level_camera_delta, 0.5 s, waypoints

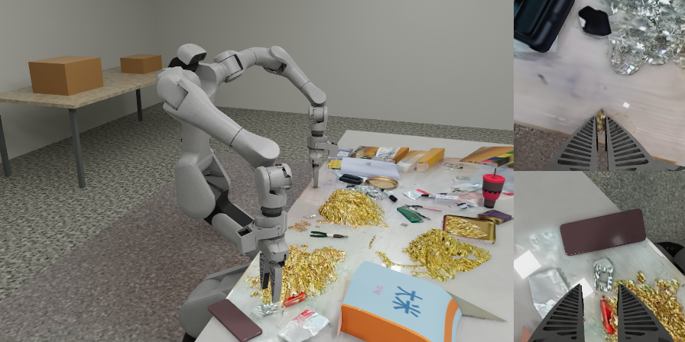R 37 776 1151, 0 100 0, -41 0 91, 60. L 273 833 2096, 0 100 0, -9 0 -100, 14. Base. Camera 849, 0 34 94, 100 0 0

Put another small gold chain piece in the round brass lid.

R500500499500501499500 L515480500500500499497 B500500500
